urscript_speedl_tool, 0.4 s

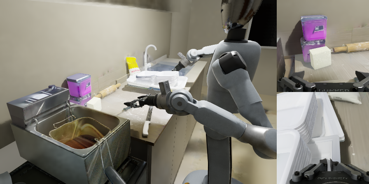R 228 478 1477, -69 72 11, 40 24 89, 7. L -39 392 857, -73 27 62, 65 3 76, 102. Camera 685, 0 37 93, 100 0 0

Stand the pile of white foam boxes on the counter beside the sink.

speedl(in_tool([0.000, -0.050, 0.041, 0.00, 0.00, 0.00]), a=5) # right
rq_move(250) # right
speedl(in_tool([0.000, 0.000, 0.000, 0.00, 0.00, 0.00]), a=5) # left
rq_move(0) # left
